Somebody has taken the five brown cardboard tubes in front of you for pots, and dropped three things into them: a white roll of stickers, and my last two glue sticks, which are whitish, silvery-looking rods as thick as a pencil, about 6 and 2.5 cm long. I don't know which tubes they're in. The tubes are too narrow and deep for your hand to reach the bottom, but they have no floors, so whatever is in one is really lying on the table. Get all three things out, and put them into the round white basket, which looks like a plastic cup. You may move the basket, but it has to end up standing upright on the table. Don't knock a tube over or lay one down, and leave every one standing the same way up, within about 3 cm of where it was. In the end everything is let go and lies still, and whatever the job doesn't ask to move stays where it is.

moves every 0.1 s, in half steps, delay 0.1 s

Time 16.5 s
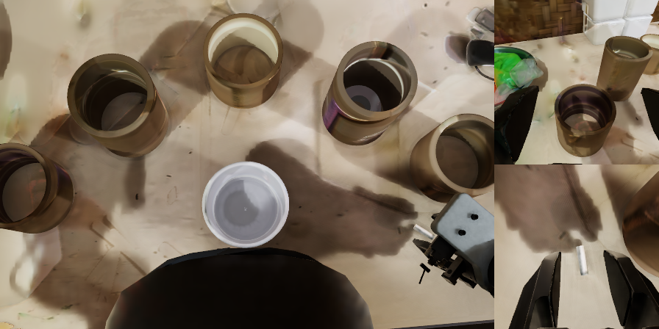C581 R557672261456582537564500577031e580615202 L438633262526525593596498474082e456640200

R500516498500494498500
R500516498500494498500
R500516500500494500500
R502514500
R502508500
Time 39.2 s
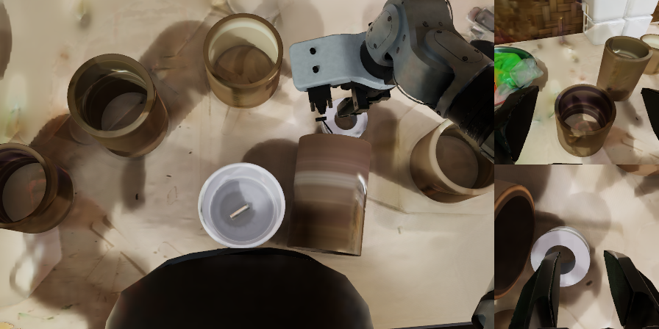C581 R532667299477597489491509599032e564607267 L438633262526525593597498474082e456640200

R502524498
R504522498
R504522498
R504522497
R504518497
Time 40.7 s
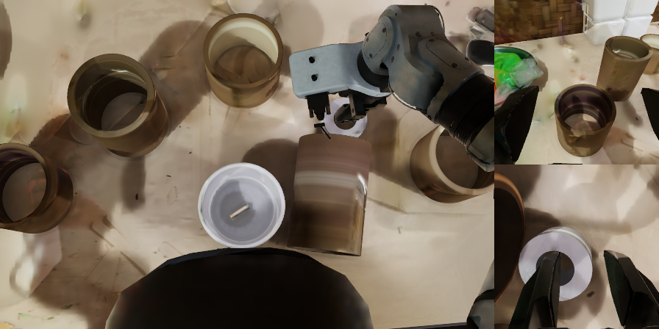C581 R532672299477597489490509599032e563610266 L438633262526525593597498474082e456640200

hold
R500500500500500500468
R500500500500500500468
R500500500500500500482
R500500498498500500485
R500500498498500500485
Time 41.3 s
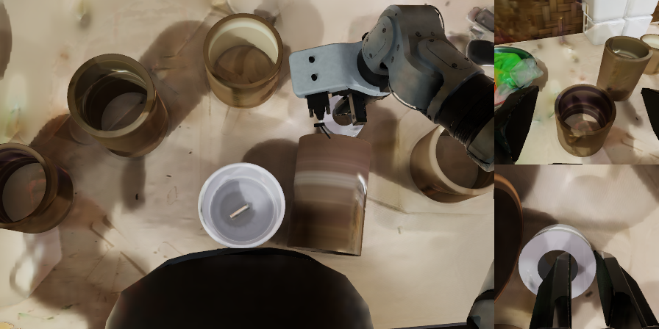C581 R532672299477597489490509599016e563610266 L438633262526525593597498474082e456640200

R500500498498500500485
hold
hold
R500466498500500504490
R498432500499500508490
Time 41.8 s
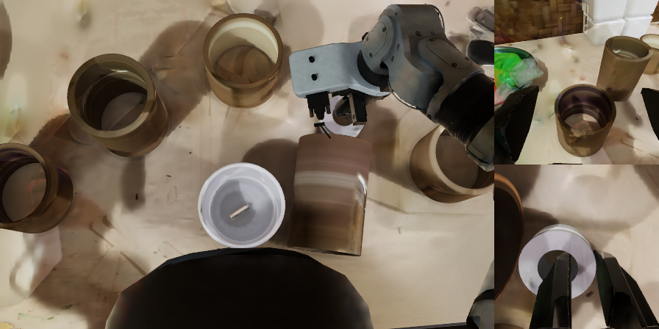C581 R533671299478597488490510599016e564608266 L438633262526525593597498474082e456640200

R492396503500500516490
R486380502501500522490
R473378487501492526490
R457382473498482530490
R444400463499474528490
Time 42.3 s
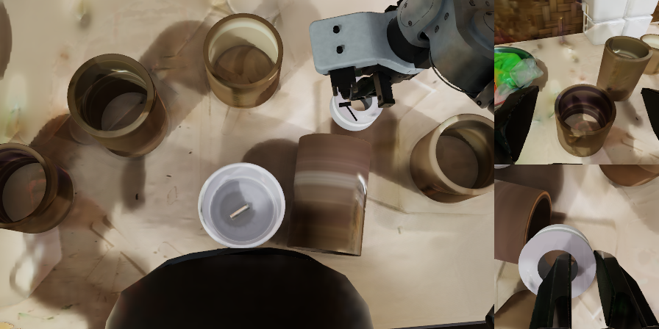C581 R531648297466593486486510599016e569599265 L438633262526525593597498474082e456640200

R444416461501472526490
R445438457502468520490
R443450455502466516490
R439464450505464513490e489476507
R438476448505462511490e485478510
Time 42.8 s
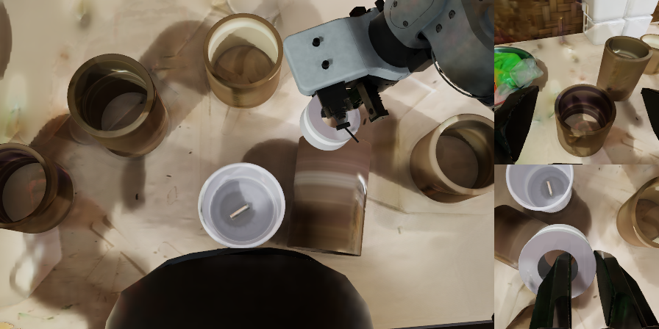C581 R519635287459588476462507592016e569595265 L438633262526525593597498474082e456640200

R440494444505462505490
R442506445506462501490
R444516449511464495490
R447526453515466492490
R458536465520472488490
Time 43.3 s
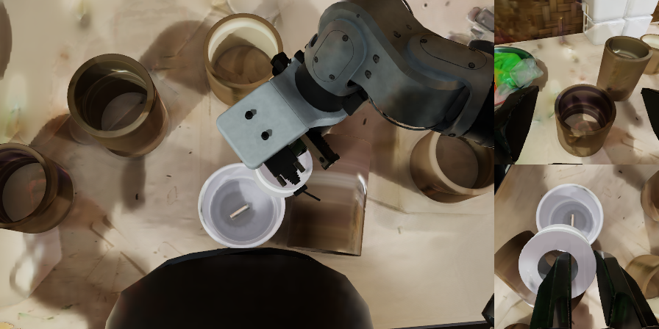C581 R507637275468590469436504577016e563593269 L438633262526525593597498474082e456640200

R469538474520478486490
R478534485520484488490
R487520494513492493490
R488516499513496495490e479490506
R486514496511494495490e477490507
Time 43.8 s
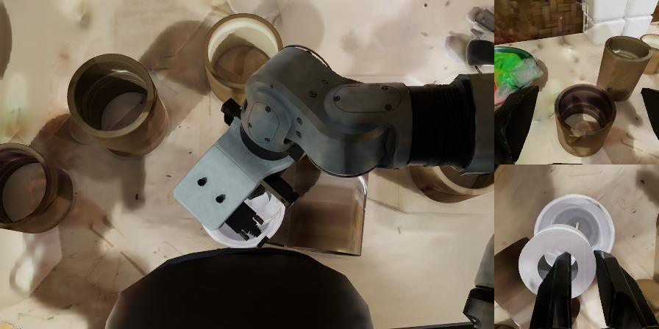C581 R502644270480595475427502569016e555594272 L438633262526525593597498474082e456640200

R487516492511492493490
R491516493507494495490
R490512497508496497490
R490510501508496499490
R490508501508496499490
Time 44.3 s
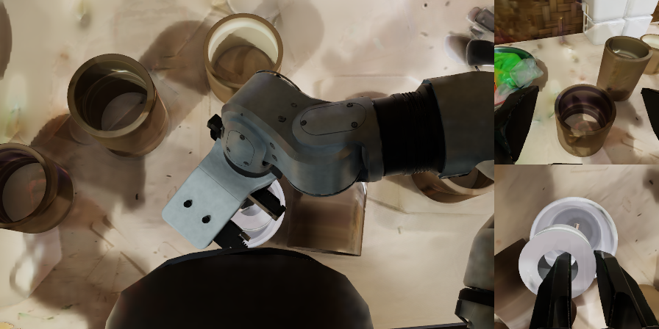C581 R500648268486597479424503565016e550593273 L438633262526525593597498474082e456640200

R490508501508496499490
R490506501508498499490
R492502503
R495498505
R495496505
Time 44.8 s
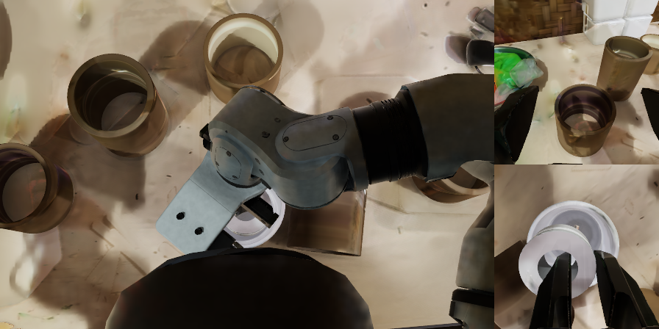C581 R500650267488597481423503564016e548594274 L438633262526525593597498474082e456640200

R495496505
R495496505
R496496503
R496496503
R498496502
hold
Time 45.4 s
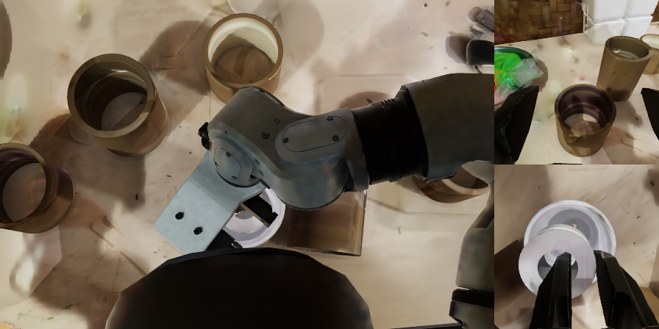C581 R499649268487598482423502563016e548594274 L438633262526525593597498474082e456640200

hold
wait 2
R496524500
R492548497
R494562497
R500558500
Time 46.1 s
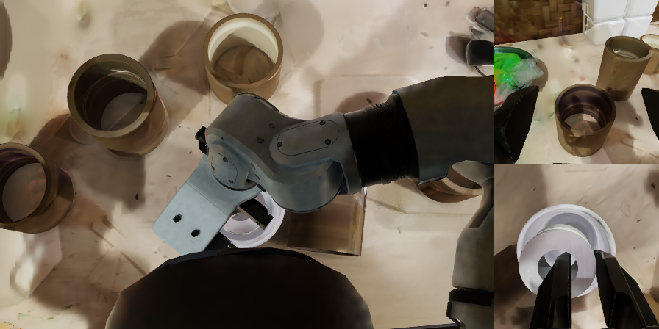C581 R498655268487598483423501564016e547597274 L438633262526525593597498474082e456640200

R502550500
R502532498
R502526496
R502526496
R501526494
